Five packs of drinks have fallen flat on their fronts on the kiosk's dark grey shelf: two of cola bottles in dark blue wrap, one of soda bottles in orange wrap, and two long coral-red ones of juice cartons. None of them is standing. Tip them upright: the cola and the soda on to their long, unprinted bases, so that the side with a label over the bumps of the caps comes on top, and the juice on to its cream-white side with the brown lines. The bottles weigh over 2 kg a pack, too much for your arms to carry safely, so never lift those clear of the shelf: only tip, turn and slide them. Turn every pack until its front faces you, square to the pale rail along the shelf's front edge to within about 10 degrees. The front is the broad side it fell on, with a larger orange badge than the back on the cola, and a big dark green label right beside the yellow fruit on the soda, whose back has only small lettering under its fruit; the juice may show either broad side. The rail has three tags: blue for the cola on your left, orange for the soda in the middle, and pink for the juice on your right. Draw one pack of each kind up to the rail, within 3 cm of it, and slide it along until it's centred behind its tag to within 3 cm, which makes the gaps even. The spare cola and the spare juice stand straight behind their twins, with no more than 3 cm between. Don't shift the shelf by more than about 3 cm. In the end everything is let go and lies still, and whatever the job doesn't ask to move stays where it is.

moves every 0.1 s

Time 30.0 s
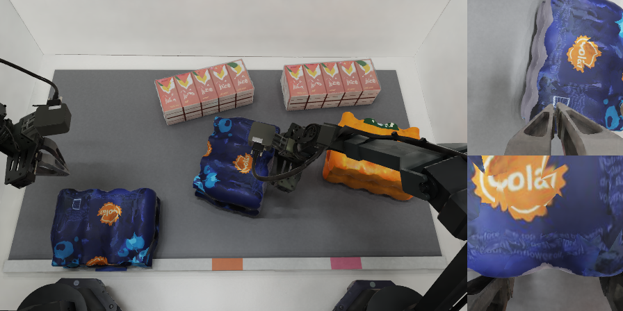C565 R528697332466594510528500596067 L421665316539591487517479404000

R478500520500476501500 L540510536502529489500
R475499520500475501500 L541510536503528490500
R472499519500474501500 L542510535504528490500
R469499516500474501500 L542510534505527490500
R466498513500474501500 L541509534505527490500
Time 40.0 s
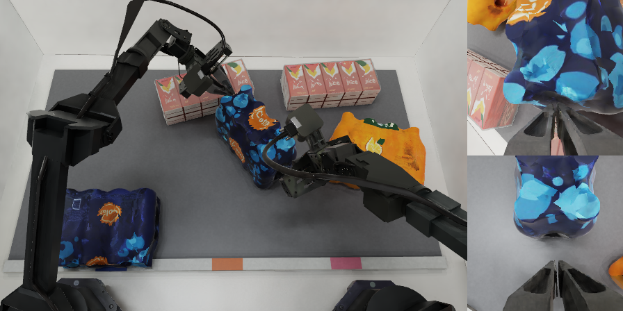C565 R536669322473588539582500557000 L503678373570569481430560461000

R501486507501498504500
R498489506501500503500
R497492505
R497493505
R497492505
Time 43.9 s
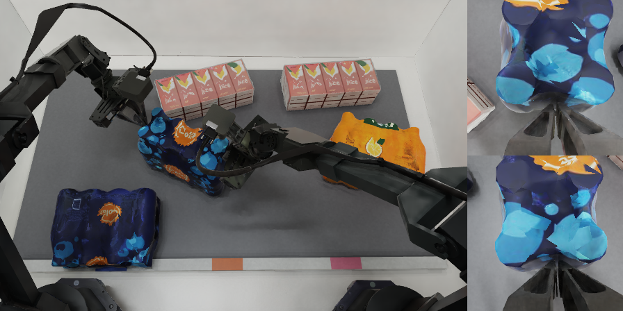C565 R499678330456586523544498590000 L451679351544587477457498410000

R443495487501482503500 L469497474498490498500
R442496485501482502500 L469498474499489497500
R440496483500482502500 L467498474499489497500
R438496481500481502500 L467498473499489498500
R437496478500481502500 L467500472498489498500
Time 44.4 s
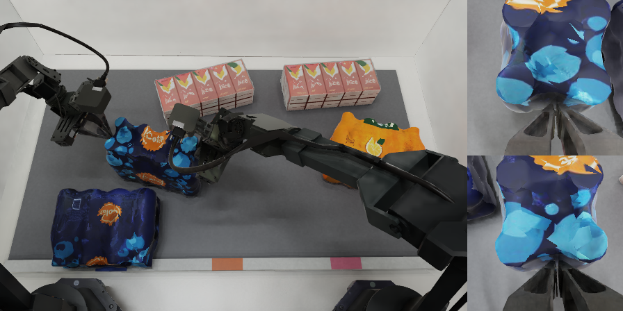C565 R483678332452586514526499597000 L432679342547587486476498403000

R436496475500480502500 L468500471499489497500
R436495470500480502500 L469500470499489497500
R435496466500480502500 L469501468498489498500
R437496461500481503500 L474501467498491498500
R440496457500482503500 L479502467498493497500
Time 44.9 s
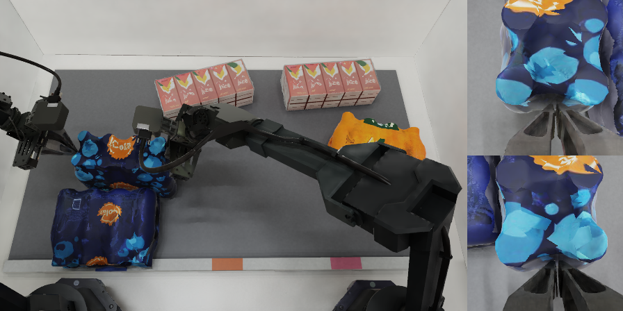C565 R468678331450586505508498600000 L416678332549587496494499400000

R446496452499484502500 L488503468498495497500
R450496447499485502500 L495503468498497497500
R456496444498487502500 L501503471497499497500
R458496442498487502500 L504504474497501497500
R465498448498489501500 L502504483498501498500
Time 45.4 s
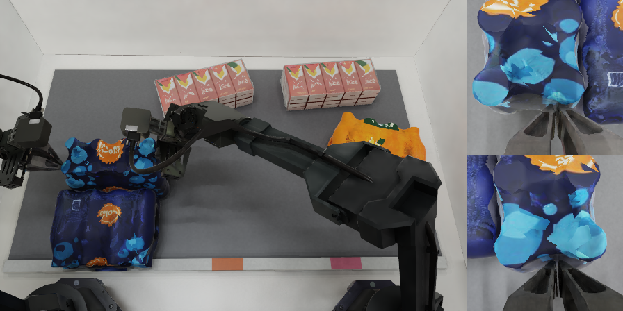C565 R464678331450586504503497600000 L412677324550587499498500400000

R470498455498491501500 L500504490
R480499465498494500500 L492505496498498500500
R491502474497497499500 L484505500499495501500
R490502474498497500500 L485505499499496501500
R489502473498496500500 L487505498499497500500
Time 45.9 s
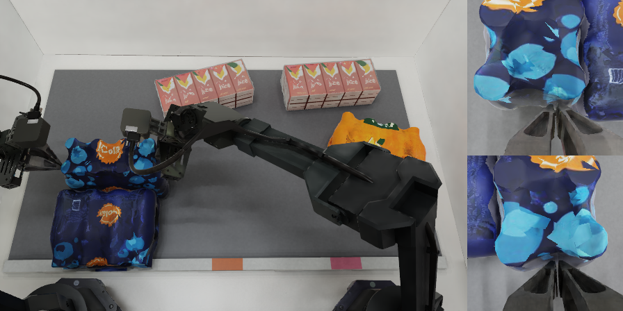C565 R464678331450587504504498600000 L411677324549587499499500400000

R488500474498496500500 L490505496
R488501473498495500500 L491505495
R488501473498495500500 L492504495
R487500474498495500500 L492504495
R487500473498495500500 L494504496
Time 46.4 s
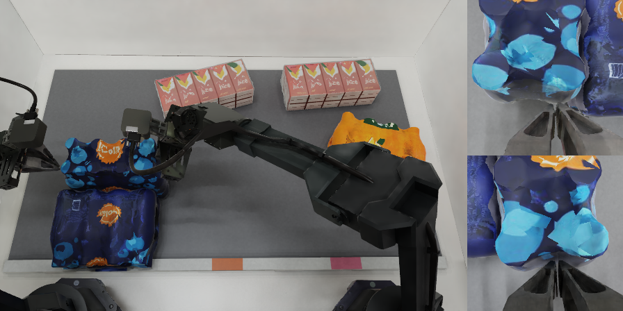C565 R464679331450587504504498600000 L409678324550587500501499400000

R487500473498495500500 L497502497
R487500474498495500500 L499501498
R487500474498495500500
R487500474498495500500
R487500475498496500500
R487500475498496500500
R493500479498495500500 L501501506
R499500482498495500500 L502501512
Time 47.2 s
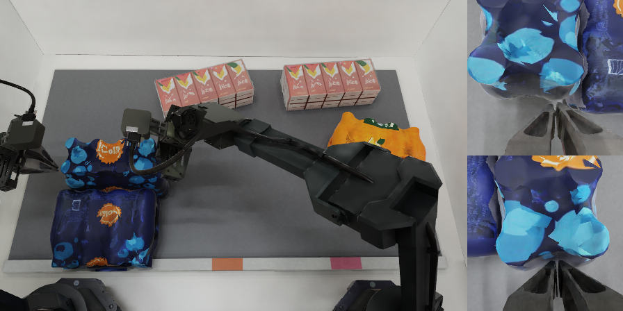C565 R464679331450587504504498600000 L408679323550587499501498400000

R504500483498496500500 L504499512
R508499486498497500500 L506498509
R493495488500496501500 L519498505500503499500
R478491488501495503500 L530498505500505498500
R471490484501494504500 L532498503500506498500
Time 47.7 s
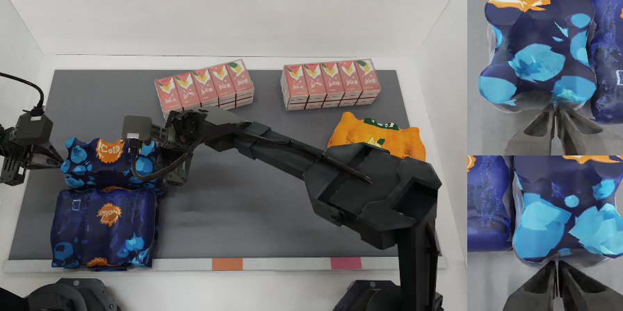C565 R464680328451587500499500600000 L411679326550586498500498400000

R468490479501493504500 L528498501499505497500
R466489468501492504500 L519497493499503497500
R463488457501492504500 L511497484499502498500
R461488451501492504500 L509497479499502497500
R459488445500492504500 L507498476498502497500
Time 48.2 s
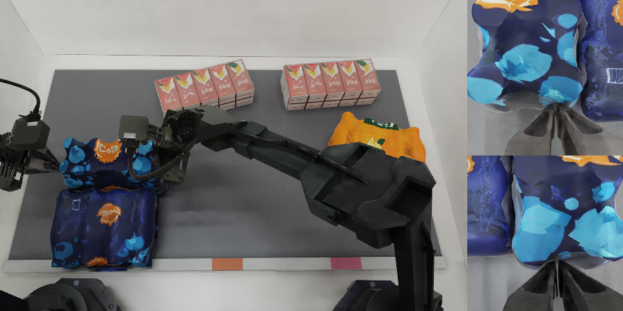C565 R463680328451587500499499600000 L410679323550587500501499400000

R461489443500491504500 L509498479498503497500
R463489441499491503500 L511498483498504497500
R469490448499492502500 L509498491499503498500
R477490457498493502500 L503498500501501500500
R490493471498496501500 L494498507502498502500
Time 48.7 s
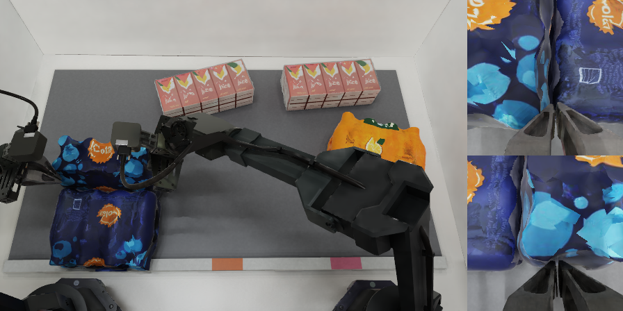C565 R460680325450587501500498600000 L411679317552585496499496400000

R501495484498499500500 L485498510503496504500
R501495487 L487498510503496503500
R499493489 L491498508502497502500
R499492492 L497499504
R499491492 L499499504
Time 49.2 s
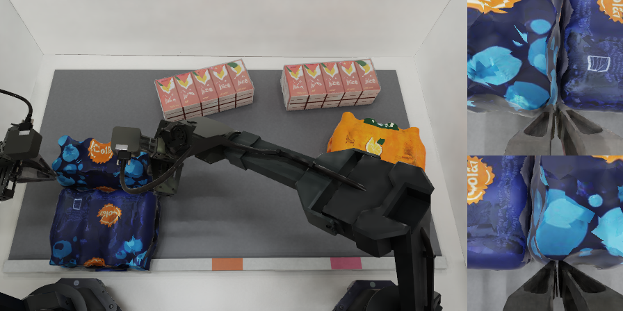C565 R460681323451587500499500600000 L408679319550587499501498400000

R499491492 L499499503
R499491492 L499499503
R499493495 L499499502
R499497497 L500499502
hold
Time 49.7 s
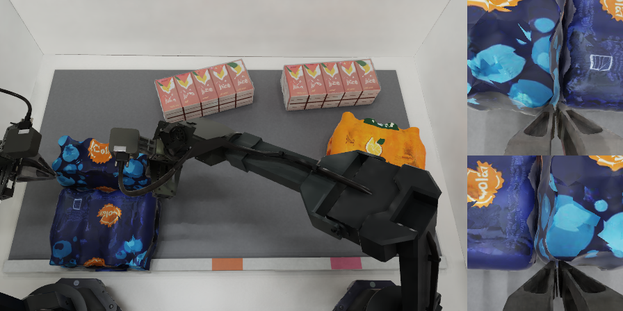C565 R460679321450587499498500600000 L407679319550587500502499400000

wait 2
R505493500 L495494501
R510487500 L490488500
R514484503500503499500 L490481503494495504540
R517486507499505499500 L491476506488489507540
R522485511499507498500 L496471514484483512540
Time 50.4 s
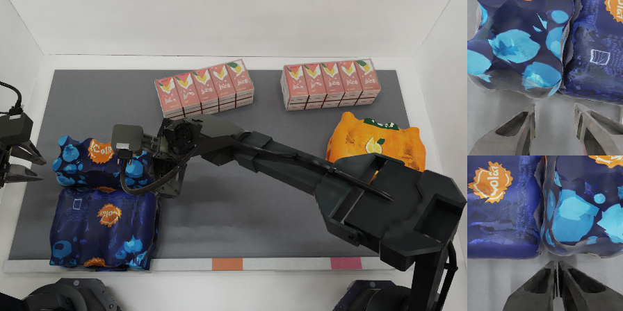C565 R464673320451587500501501600000 L404673321546589495515487402036

R527483514498509498500 L502468520482480515537
R529481515498510498500 L510472527482478517524
R530481514498510497500 L515475530483476517511
R530481513499510497500 L522483531484475518500
R530482512499510497500 L526490531484474518500
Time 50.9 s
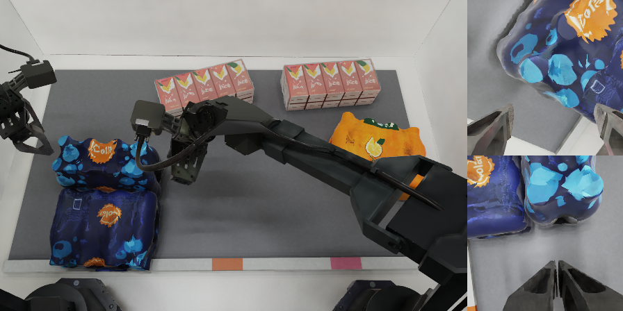C565 R475664324454588504515503599000 L409664333528595483559469425066

R530482513500510498500 L530496530484473518500
R531482513500511498500 L533500529485473519500
R532482513500511498500 L535502528487472520500
R531483513500511498500 L536503526488471522500
R530485513500511499500 L534503523490473521500
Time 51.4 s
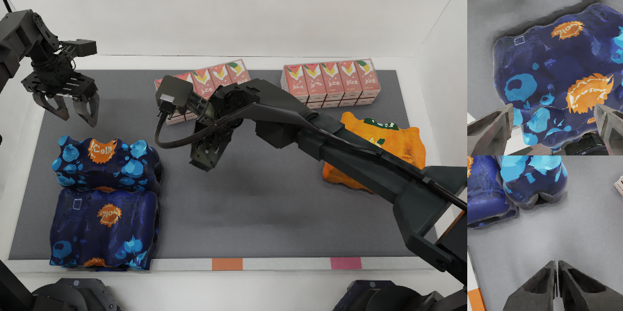C565 R487654327456589511530503595000 L424665345511594468593479471066

R528486512500510499500 L531503520492475521500
R523490510500509499500 L525501517495480518500
R520493509500507498500 L521500514498484515500
R512499506500504498500 L512498509500492509500
R507502505 L504496505501498504500
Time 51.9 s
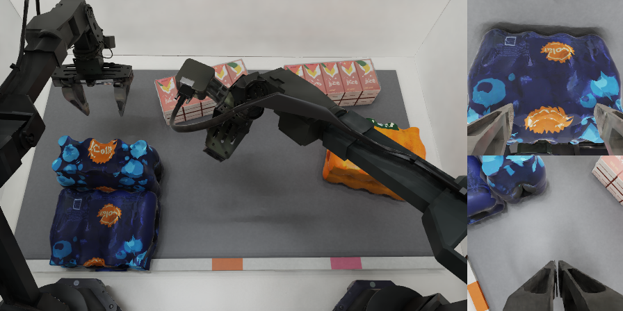C565 R494648329458589516539502592000 L433667350500592462600499498066

R504504505 L499496503
R503505504 L498495502
R504505505 L498496502
R503505504 L498495502
R502504503 L499496501
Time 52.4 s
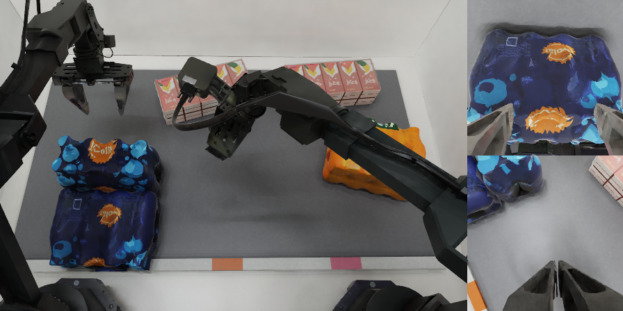C565 R495648330458589516540502592000 L433667350499593462600500498066

R500504501 L500497501
R499504501 L500497501
R500503501 L501497501
L501497500
L501497500
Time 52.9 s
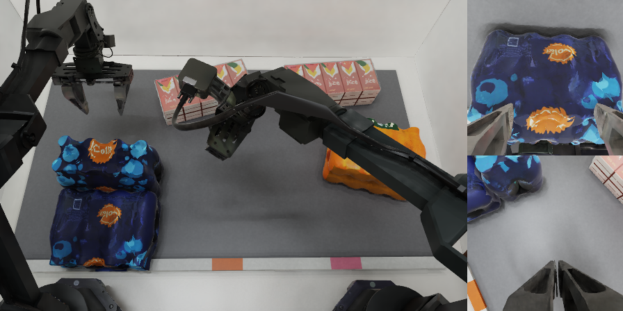C565 R495650330459590516540502592000 L433667351499593462600500498066

L501497500
L501497500
hold
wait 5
R511503506496504498540 L500514500
R523507512492508495540 L501528501500501500500
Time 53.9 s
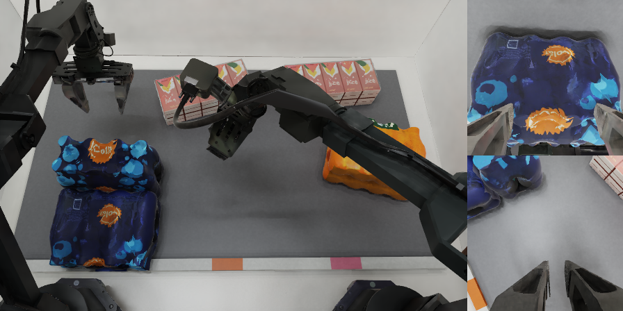C565 R497651331461591514542504591020 L433667351499594465600500498066

R540511520487515492540 L501545500499502500500
R551513526484518490537 L501559497497504501500
R559515529482521488524 L501562494496504501500
R563516530482522488510 L500560492496504500500
R565516528482523488500 L499551487497504500500
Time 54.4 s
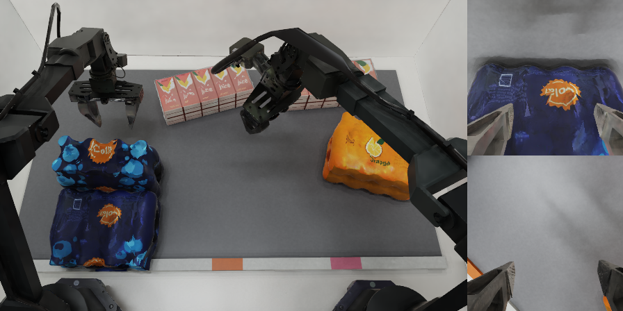C565 R520658343479598498569516571067 L434686352497594466600501494066

R566516527482523489500 L497544483497504500500
R567515527483523489500 L497531475496503500500
R567515526484524490500 L497521469495502500500
R567515525485524490500 L495513470495497500500
R568515524486524491500 L494506475497493500500
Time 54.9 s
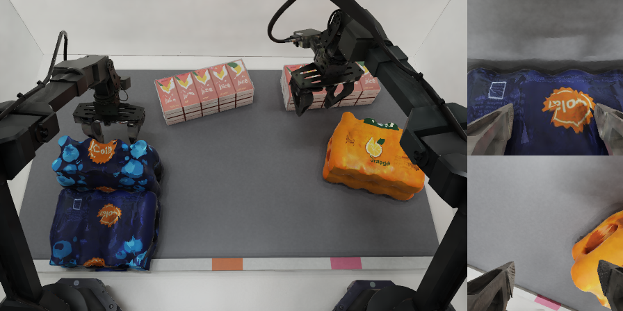C565 R550667354490597478592517536067 L433695344497594465600501493066

R568514523488524491500 L493504476497491500500
R569514522489525491500 L492504474495490500500
R568514520491524491500 L494504472494494500500
R567513519492524492500 L495505469493497500500
R561511517494522493500 L497505471492498500500
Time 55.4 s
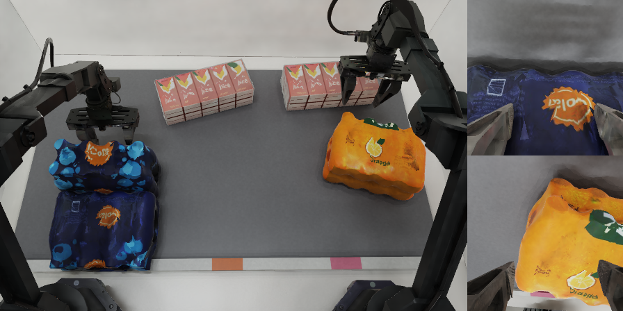C565 R576675363492594467600509500067 L431694343499595470600501501066

R557510515496520493500 L499505473491499500500
R546506512498516494500 L501506478491500500500
R538503510500513495500 L501506482492500500500
R522498507501508497500 L501506482492500500500
R508494504501503498500 L501505482492500500500
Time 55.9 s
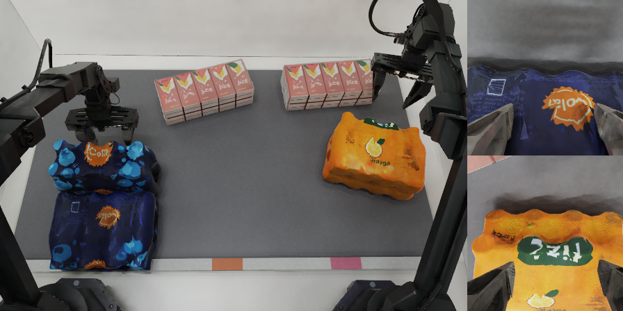C565 R596681368490593465597501475067 L431694342500596470600501501066

R500493502 L501505482492500500500
R498493501 L501505482492500500500
R498492502 L501505482492500500500
R498492502 L501505482492500500500
R498493502 L501505482492500500500
R498494501 L501505482492500500500
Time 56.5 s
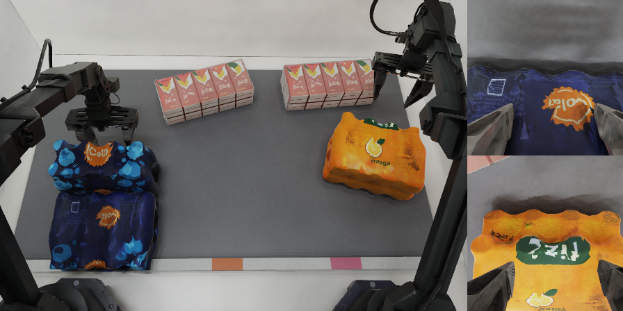C565 R597680368490593464597500474067 L431694342500596470600501501066

R498495501 L501505482492500500500
R499495501 L501505482492500500500
R499495501 L501505482492500500500
R500496501 L501505482492500500500
R500496501 L501505482492500500500
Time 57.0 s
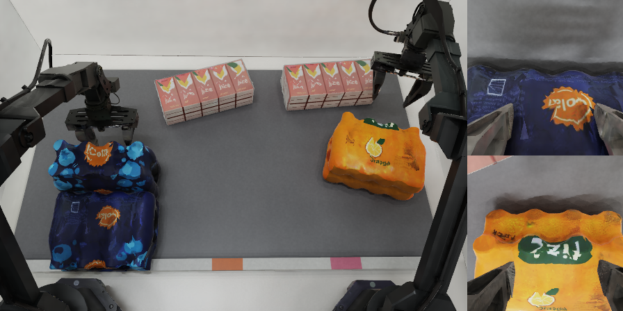C565 R596680369491593465597500475067 L431694342500596470600501502066

R500496501 L501505482492500500500
R500497500 L501505482492500500500
L501505482492500500500
L501505482492500500500
L501505482492500500500
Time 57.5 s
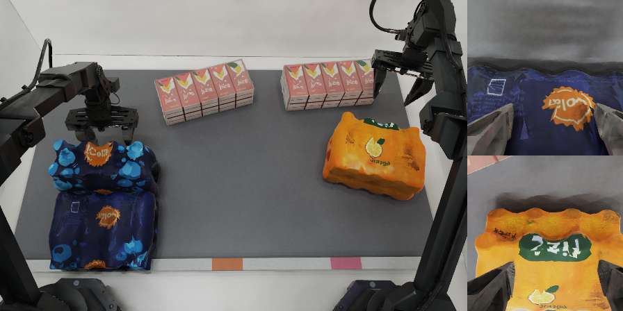C565 R596679369491593465597500475067 L431694342500596470600501502066

L501506481492500500500
L501505482492500500500
L501505482492500500500
L501505482492500500500
L501505482492500500500
L501505482492500500500
L501501489492500500500
L501497497492500500500
R479499496499492503460 L497490499495504495460
R460497493499485505460 L492486502499508491460
R434494489500475509460 L485477510506512487460
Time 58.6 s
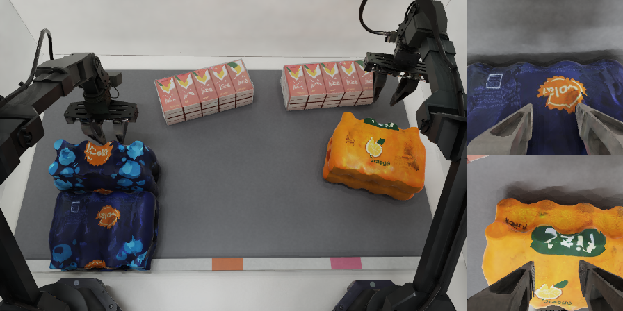C565 R589678367491593463599503485028 L431689344504595468600494493028

R419492486501470511466 L478467517512512484465
R414492483502468512479 L475463519515513483478
R415492481504468512500 L476462517516514483495
R417493478506468513500 L477466510516517484500
R418493478508469513500 L478469506515519486500
